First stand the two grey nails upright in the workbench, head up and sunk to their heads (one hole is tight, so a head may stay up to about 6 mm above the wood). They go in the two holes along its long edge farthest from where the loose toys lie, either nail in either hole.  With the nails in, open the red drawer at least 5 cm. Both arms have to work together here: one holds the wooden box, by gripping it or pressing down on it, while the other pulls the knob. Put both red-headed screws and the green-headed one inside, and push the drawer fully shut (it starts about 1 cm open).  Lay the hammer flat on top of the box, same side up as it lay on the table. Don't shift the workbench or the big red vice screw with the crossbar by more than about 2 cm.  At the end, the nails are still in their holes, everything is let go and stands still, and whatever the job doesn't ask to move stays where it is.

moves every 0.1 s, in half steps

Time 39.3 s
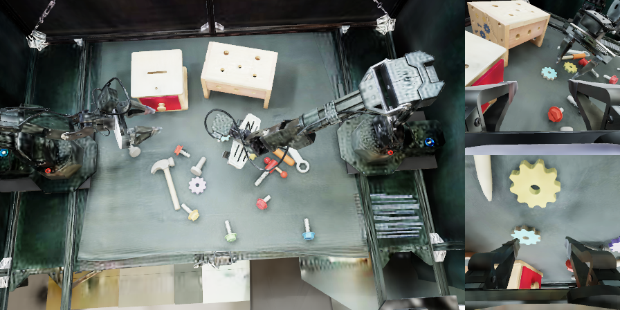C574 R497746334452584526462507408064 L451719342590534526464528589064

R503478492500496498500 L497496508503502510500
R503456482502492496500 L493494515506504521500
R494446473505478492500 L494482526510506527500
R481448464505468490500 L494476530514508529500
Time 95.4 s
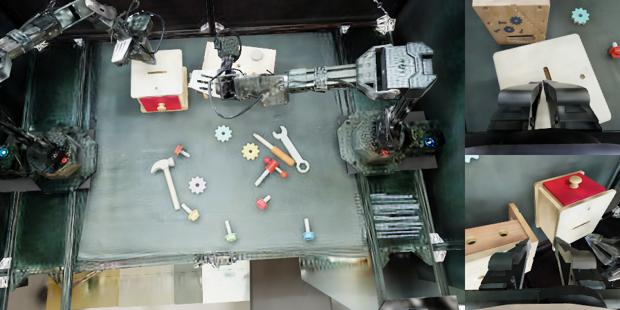C574 R478716366455576546412452493032 L447718384558579481521508597000

R430526449508502503506
R430526449508502505500
R432530451506504504506
R434534451508504507506
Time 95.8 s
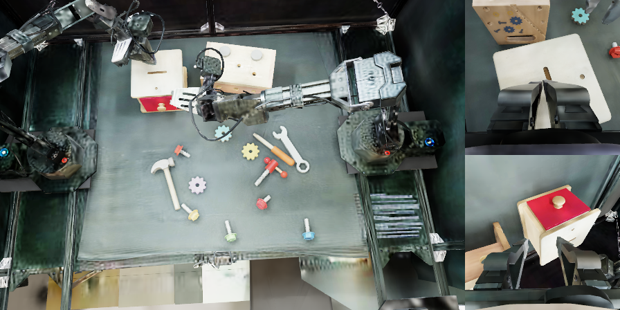C574 R467721358454573550413451493040 L447718384558579481521508597000

R435534453508504507500
R443538464508504507505
R452538478506504504500
R461532489504504504500
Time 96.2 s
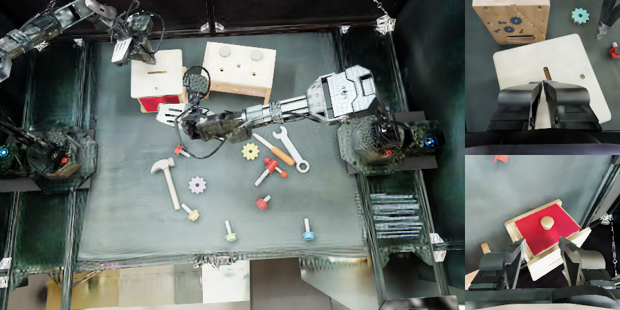C574 R457728352453570554415448493045 L447718384558579481521508597000

R470522496
R476518500
R480514502
R484514505
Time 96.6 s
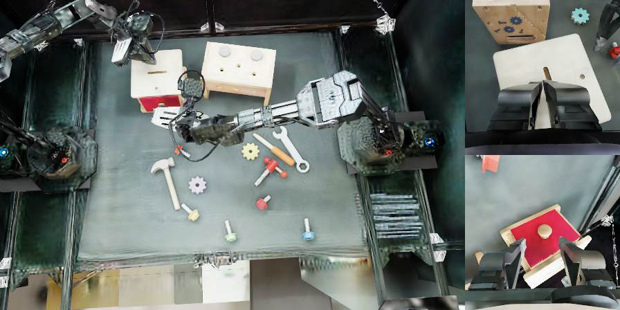C574 R454732352454570555415448494046 L447718384558579481521508597000

R487512509
R487510509
R487510513
R487508513
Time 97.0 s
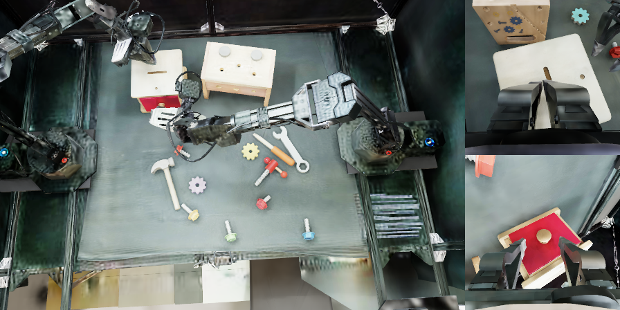C574 R452734353453570555415448494046 L447718384558579481521508597000

R489506511
R493504510
R496500506
R498498506
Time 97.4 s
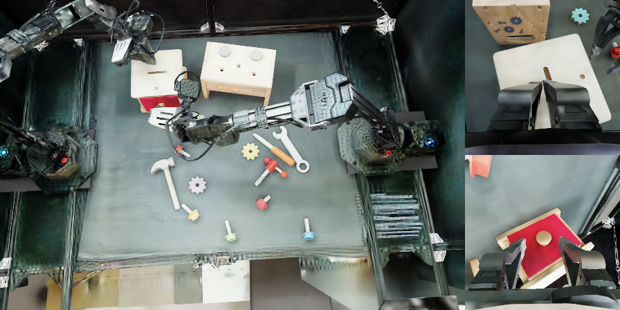C574 R451735354453569555415448494046 L447718384558579481521508597000

R496498504
R498496506
R498496504
R498496506
R498496506
R498496504
R498496504
R498496506
R498498504
R498498504
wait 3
R491512513502500502500 L498514502
R482524525 L500530500
R478532530 L498536502
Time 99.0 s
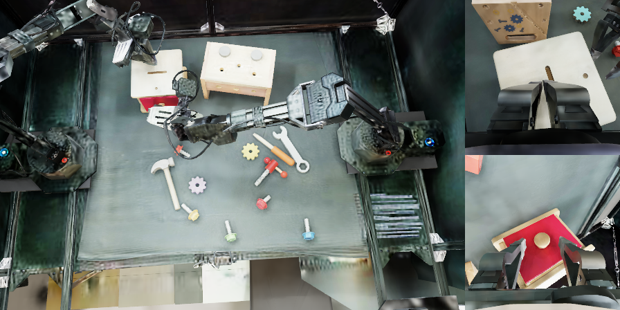C574 R449737356452569555415447493046 L447721385559579481521507597000

R477530534500500500500 L496536498
R480524525 L496532498
R483520517 L496530498
R490510505500500502460 L496520498
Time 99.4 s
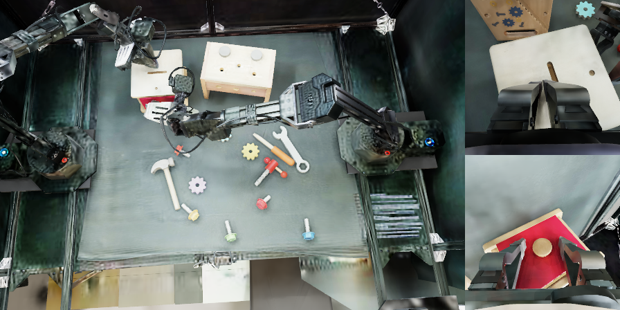C574 R446742361453568555415447493040 L447724385559578482521507598000

R496504502500500502460 L496514496
R498500500498500502467 L496516494
R498500498498500502478 L496516494
R500498498498500502478 L494516494
R500500498498500502478 L494516494
R502498478 L494516494
R501498460 L496514496
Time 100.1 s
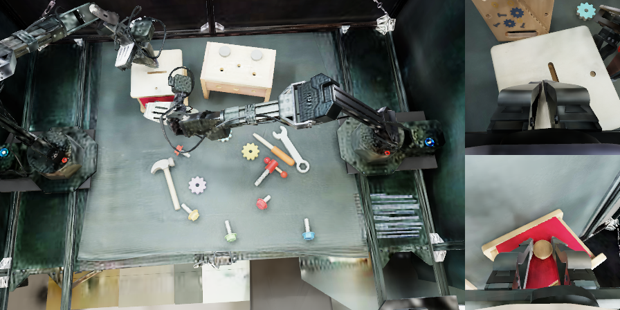C574 R445742361452568555415447492023 L447724386560578482521507598000

R505498438 L496514494
R506498420 L494516496
R507498410 L494516494
R507498410 L494516494
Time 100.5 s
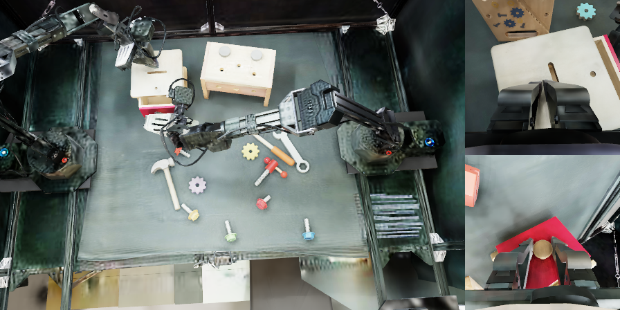C574 R446742351453568556415447493023 L447724386560578482521507598000

R507500410 L494516494
R507498412 L494514494
R506498422 L494516494
R505498434 L494514494
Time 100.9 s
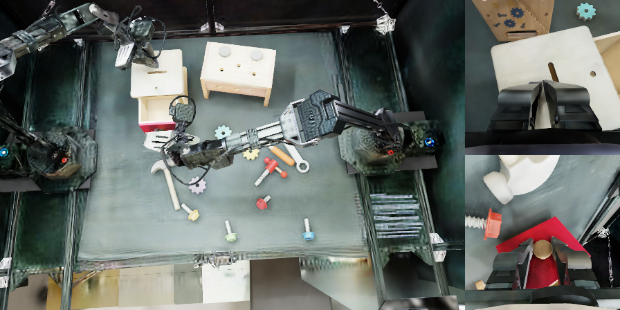C574 R447742339452568556415447493023 L447724386560578482521507598000

R503498456498500500521 L496514494
R502498472498500502521 L494514494
R501498482498500502518 L494516494
R503500488 L494516494
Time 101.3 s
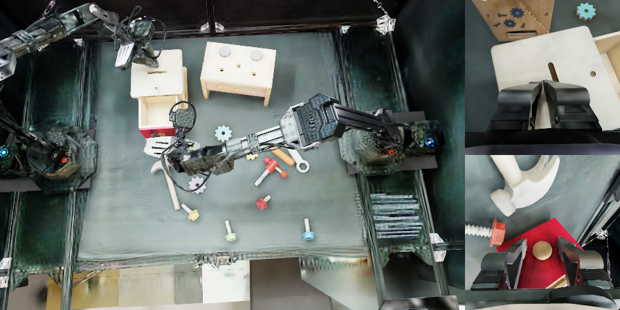C574 R447742336452568555416447493043 L447724386560578482521507598000

R503500490 L494514494
R503500490 L494516494
R503500488 L494516494
R512488475 L494490494
R521476457 L494466494
R528454444 L496442496
